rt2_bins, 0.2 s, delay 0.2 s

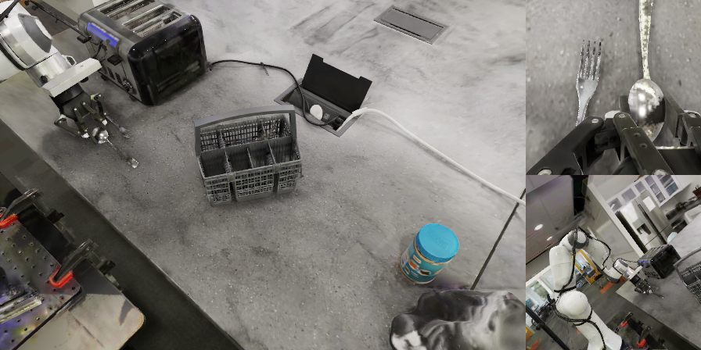R 424 148 17, 2 -52 -85, -100 -5 0, 37. Camera 153 -614 750, 47 38 -80, 62 -78 0

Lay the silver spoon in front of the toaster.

0 128 129 129 128 128 128 93
